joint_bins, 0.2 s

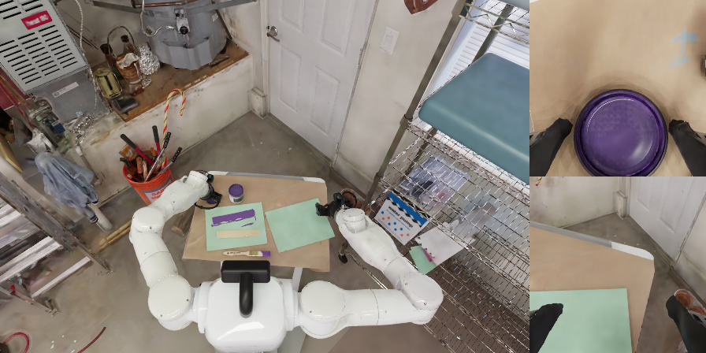R joints -17 -4 -1 -112 89 22 -11, 502 -305 163, 74 22 -64, 28 -96 0, 84. L joints 6 -56 26 -58 -102 42 2, 585 228 19, 32 -12 -94, -36 -93 0, 84. Camera -190 -49 1349, 56 1 -83, 4 -100 1

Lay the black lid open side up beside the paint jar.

128 128 128 128 128 128 128 255 119 139 126 110 124 134 137 255
